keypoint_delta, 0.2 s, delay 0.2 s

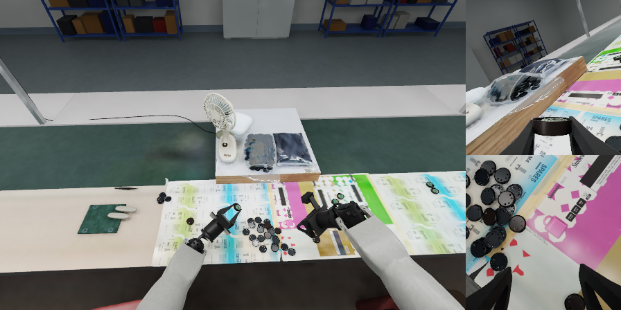R 268 800 414, -42 84 33, 76 12 64, 61. L 13 788 469, 72 -11 69, 67 37 -64, 29. Base. Camera 900, 0 72 69, 100 0 0

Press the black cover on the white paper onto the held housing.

R538513484520515506525502501 L497499501494497507505503496 B500500500
